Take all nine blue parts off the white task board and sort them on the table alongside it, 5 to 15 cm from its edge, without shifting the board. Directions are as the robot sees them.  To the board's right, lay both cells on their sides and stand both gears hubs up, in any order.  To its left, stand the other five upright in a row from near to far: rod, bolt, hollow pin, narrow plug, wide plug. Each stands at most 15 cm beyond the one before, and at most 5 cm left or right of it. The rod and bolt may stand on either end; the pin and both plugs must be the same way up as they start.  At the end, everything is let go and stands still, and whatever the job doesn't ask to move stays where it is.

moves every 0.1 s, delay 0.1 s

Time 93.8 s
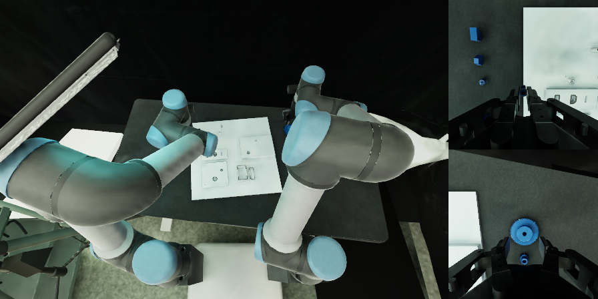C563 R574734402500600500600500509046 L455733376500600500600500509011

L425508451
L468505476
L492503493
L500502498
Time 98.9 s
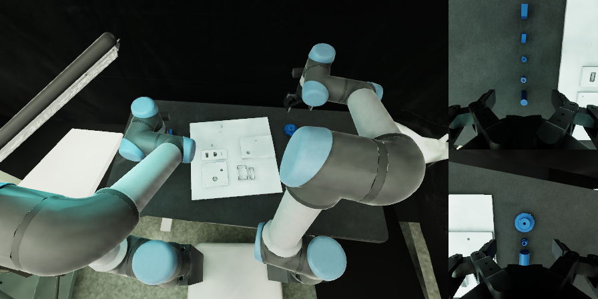C563 R574711402500600500600500509085 L434727362500600500600500509085

done
